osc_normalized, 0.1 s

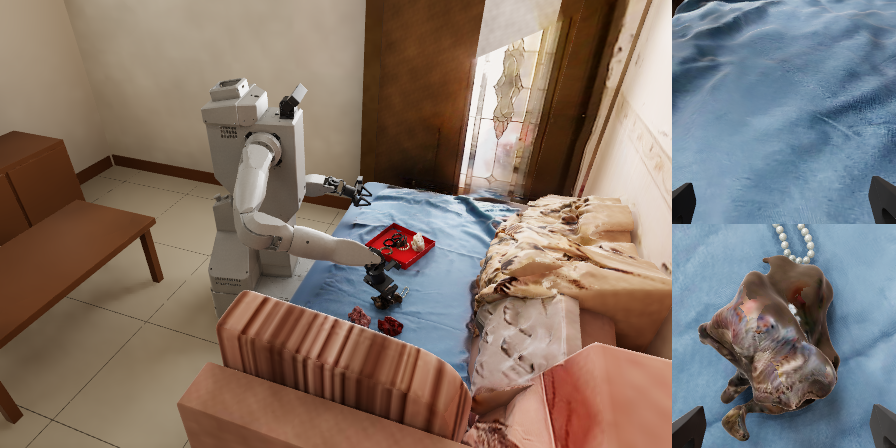R 554 -466 80, 23 23 -95, 71 -70 1, 86. L 445 244 73, 94 0 -34, -1 -100 -2, 89. Base. Camera 550 -1787 1302, -11 82 -56, 99 14 0

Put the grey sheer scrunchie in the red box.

[0.017, 0.014, -0.058, 0.005, 0.002, -0.007, -0.94, 0.000, 0.000, 0.000, 0.000, 0.000, 0.000, -0.99, 0.000, 0.000, 0.000]
